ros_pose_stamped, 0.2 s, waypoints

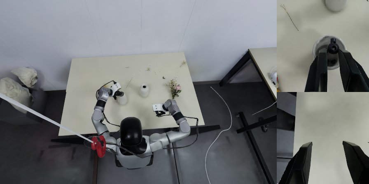R 238 -186 127, -4 50 -87, 100 7 0, 39. L 412 85 160, 29 -59 -76, -89 -45 1, 14. Camera -106 -25 1160, 46 -3 -89, -7 -100 0
right_pose: {position: {x: 0.2375, y: -0.1858, z: 0.1268}, orientation: {x: -0.660, y: -0.706, z: -0.175, w: 0.189}}
right_gripper: {position: 0.0387}
left_pose: {position: {x: 0.4115, y: 0.0854, z: 0.1598}, orientation: {x: 0.800, y: -0.489, z: 0.293, w: 0.187}}
left_gripper: {position: 0.0144}

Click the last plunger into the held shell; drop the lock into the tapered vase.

right_pose: {position: {x: 0.2374, y: -0.1859, z: 0.1268}, orientation: {x: -0.660, y: -0.706, z: -0.175, w: 0.189}}
right_gripper: {position: 0.0404}
left_pose: {position: {x: 0.4146, y: 0.0891, z: 0.1608}, orientation: {x: 0.802, y: -0.487, z: 0.294, w: 0.183}}
left_gripper: {position: 0.0000}
